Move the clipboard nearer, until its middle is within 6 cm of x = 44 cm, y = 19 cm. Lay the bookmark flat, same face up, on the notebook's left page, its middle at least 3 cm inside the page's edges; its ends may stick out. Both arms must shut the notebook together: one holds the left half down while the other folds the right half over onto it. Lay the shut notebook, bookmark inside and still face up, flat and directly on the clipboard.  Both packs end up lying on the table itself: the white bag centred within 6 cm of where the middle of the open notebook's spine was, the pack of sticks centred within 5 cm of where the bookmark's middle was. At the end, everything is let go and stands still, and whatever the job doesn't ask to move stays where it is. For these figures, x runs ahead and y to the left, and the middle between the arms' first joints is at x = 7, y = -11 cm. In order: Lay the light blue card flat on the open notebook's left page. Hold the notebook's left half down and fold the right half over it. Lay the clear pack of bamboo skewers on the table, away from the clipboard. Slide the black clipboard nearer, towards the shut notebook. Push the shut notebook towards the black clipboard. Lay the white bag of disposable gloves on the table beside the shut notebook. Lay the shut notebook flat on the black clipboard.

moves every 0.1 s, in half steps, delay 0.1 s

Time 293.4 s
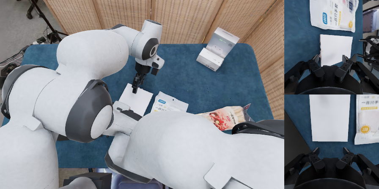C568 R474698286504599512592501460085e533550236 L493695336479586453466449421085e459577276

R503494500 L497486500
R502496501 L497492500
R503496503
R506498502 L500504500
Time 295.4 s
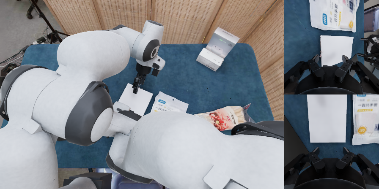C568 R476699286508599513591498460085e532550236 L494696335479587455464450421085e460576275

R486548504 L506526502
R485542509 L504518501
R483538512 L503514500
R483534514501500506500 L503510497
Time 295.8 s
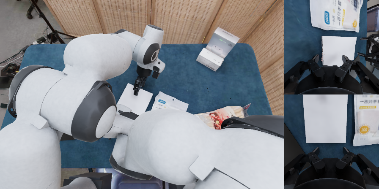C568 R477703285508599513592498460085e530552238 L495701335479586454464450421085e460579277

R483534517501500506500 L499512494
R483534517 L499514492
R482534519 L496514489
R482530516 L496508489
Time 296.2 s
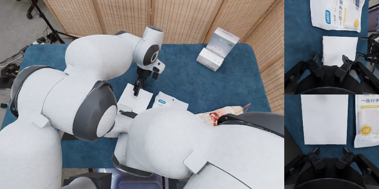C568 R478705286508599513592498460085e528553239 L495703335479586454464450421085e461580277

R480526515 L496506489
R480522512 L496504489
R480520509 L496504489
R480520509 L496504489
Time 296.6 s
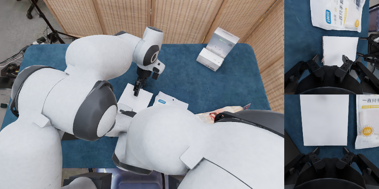C568 R478706287508599513592498460085e527554240 L495703335479586454464450421085e461580278

R480520509 L496504489
R484520507 L496504489
R489516507 L496502489
R493510505 L496498489
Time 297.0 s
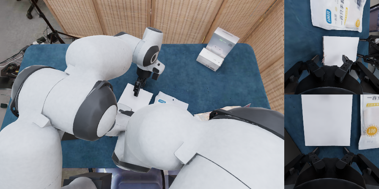C568 R476708288506599513592500460085e526555242 L495705335479587455464450421085e461580278

R496502502 L498496490
L499494494
R500496500 L500492497
R500496500 L500494500
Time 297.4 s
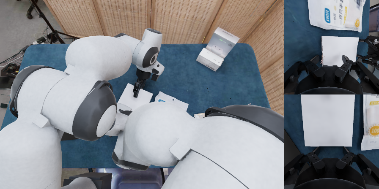C568 R475709288506599513592500460085e525556242 L494705334480586454464450421085e460579277

R500496500 L502496501
R500496500
R500496500
R500496500
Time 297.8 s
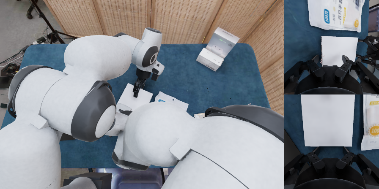C568 R475709288506599513592500460085e525556242 L494704334480587454464450421085e460579277

hold
R500496500
R500496500 L502500501499500502460
R500496500 L502500501499500502460
R500496500 L502500501499500502460
R500496500 L500502500499500502463
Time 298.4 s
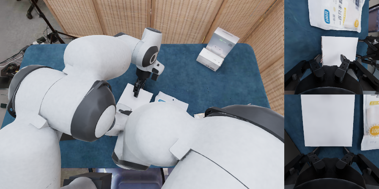C568 R475709288506599513592500460085e525556242 L495704334480587454464450421068e460579277

R500496500 L500502497499500502473
R500496500 L498502496499500502482
R502496501 L496504489496500502491
R505496504 L496506483495500503500
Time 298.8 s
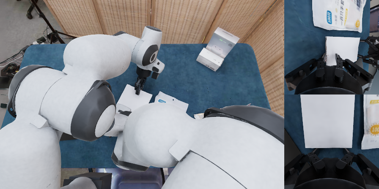C568 R475709288506599513592500460085e525556242 L495703336481588455464452420036e460579277

R505480507 L494488482
R506464508 L495470481
R506442508500496500500 L488448480495498503500
R505422509500494500500 L482428478495494503500
R512414505498474499500 L454422480496476502500
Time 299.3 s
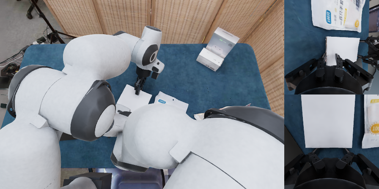C568 R473708287505599513592501460085e526555241 L494702335481587455464451421035e459578277

R521414499500456497500 L430424481497458500500
R535432495500430497500 L390444474496430502500
R548450495501410496500 L361462468496408502500
R539462506500398497500 L335476455496396502500
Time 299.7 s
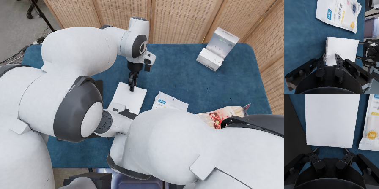C568 R472700286502599514598501482085e530551238 L485694337492587451482451415035e453572275

R523466519502392501500 L324486446497390503500
R500468534502388501500 L325486433497388503500
R484470544502386504500 L331484428500388503500
R467472559502388504500 L339482422500388503500
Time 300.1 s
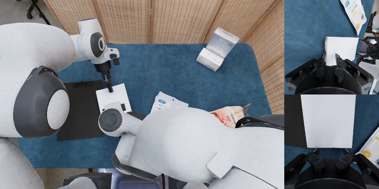C568 R474699286495599511591499542085e534550239 L452694333523586453534448422035e437564269

R456476572502388504500 L345480421502388504500
R437482586502388504500 L353480417502388504500
R422490591500386503500 L360478415502388504500
R405494596499388502500e511554605 L374478414500390503500
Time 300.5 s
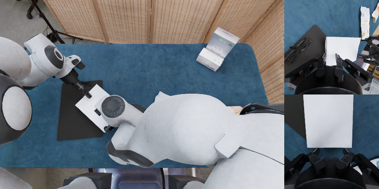C568 R469696295489599509560499580085e536552244 L427694324542586469568448448035e427557261

R393496598496388502500e510568617 L383478416500390503500
R395498590496402502500 L411478429500404503500
R398500579496414502500 L433478442503416503500
R414510551496440502500 L460488464503442503500
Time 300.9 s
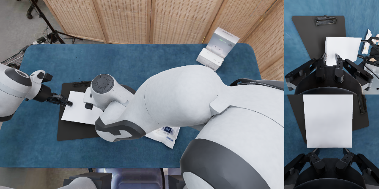C568 R457696308487599503511498599085e537559257 L406694312551586494585449491035e421552252

R426516530496460502500 L477498478502464501500
R446524512495476503500 L496512492502480501500
R461528504496486502500 L509524502500490500500
R470522501497490503500 L513528506
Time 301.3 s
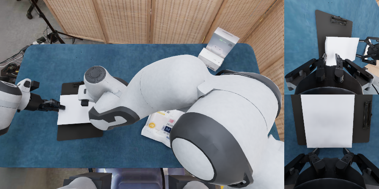C568 R450702313487599499492500600085e535567266 L399696308550586505586450508035e419551248

R476516501499492502500 L513530506
R479508503500494503500 L509528508
R481504505502494504500 L507524511
R481500505502496504500 L503520515
